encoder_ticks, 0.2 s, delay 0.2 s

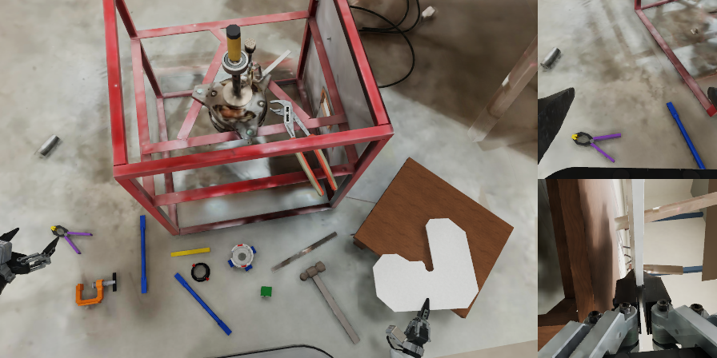R joints -115 58 17 76 -24 -11 76, 115 -532 198, 84 -54 -1, 0 -2 100, 4. L joints 101 -45 -71 -105 -33 29 42, 420 469 367, 76 -28 -58, -34 -94 0, 101. Camera 170 -26 1297, 32 -9 -94, -14 -99 5
738,2707,2244,2911,1774,1919,2913,4,3201,1539,1238,858,1675,2382,2522,101

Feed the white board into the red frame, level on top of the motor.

614,2690,2324,3215,1864,1899,2764,0,3201,1539,1238,858,1675,2382,2522,101
